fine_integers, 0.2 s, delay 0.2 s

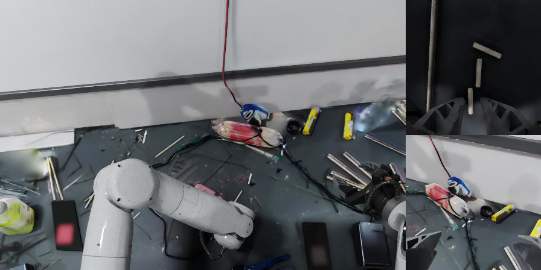R 363 -404 269, 77 30 -57, 40 -92 5, 79. L 226 -82 12, -1 0 -100, -46 -89 1, 16. Camera 61 19 1187, 42 -3 -91, -3 -100 2
36253,-40368,26889,-25986,-5768,-13776,7880,22563,-8205,1196,30439,-7458,-207,1554

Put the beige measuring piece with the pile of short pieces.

36253,-40368,26889,-25986,-5768,-13776,7880,22836,-8052,1200,30493,-7495,-26,0
